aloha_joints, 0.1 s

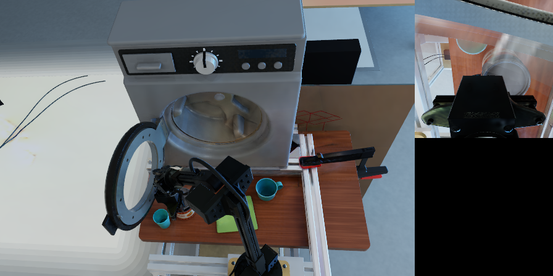R joints 52 9 36 -2 46 -40, 169 205 81, -1 -1 -100, 100 2 -1, 8. Camera -202 -3 918, 57 15 -81, 9 -99 -12
[0.904, 0.151, 0.622, -0.031, 0.795, -0.696, 0.15]

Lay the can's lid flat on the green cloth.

[0.903, 0.133, 0.614, -0.023, 0.804, -0.695, 0.06]
